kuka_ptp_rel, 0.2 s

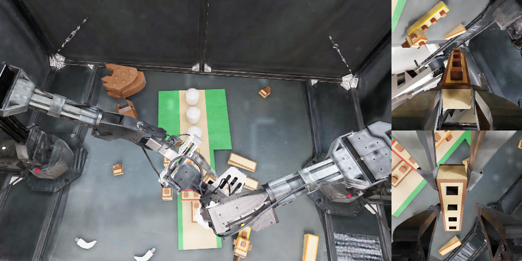R joints 26 19 -14 -23 103 57, -90 -91 185, 47 -14 -87, 71 -52 47, 50. L joints 2 4 29 -107 24 -29, -73 -45 192, -39 -83 -39, 70 -54 46, 31. Camera -260 -17 867, 44 2 -90, 8 -100 1

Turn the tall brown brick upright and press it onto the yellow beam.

R: PTP_REL {A1 0.45, A2 0.53, A3 -2.94, A4 0.09, A5 2.22, A6 -0.20}
R: GRIP(49.2)
L: PTP_REL {A1 -0.02, A2 -0.03, A3 0.29, A4 -0.62, A5 0.05, A6 0.61}
L: GRIP(0.0)
